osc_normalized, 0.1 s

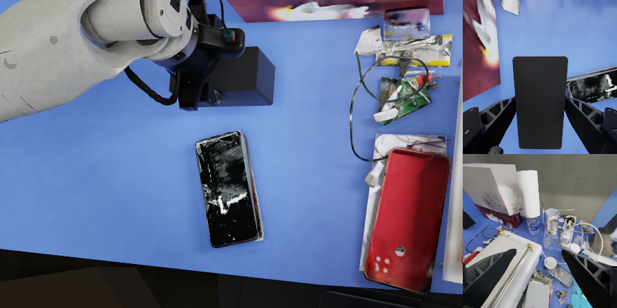R 348 -395 203, 73 34 -59, 41 -91 -2, 82. L 406 149 98, 0 0 -100, -100 -4 0, 64. Camera 158 -190 856, 16 37 -92, 11 -93 -35

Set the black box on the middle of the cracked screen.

[0.000, 0.000, 0.000, 0.000, 0.000, 0.000, -1.00, -0.090, 0.003, 0.029, 0.004, 0.014, -0.191, -0.25]
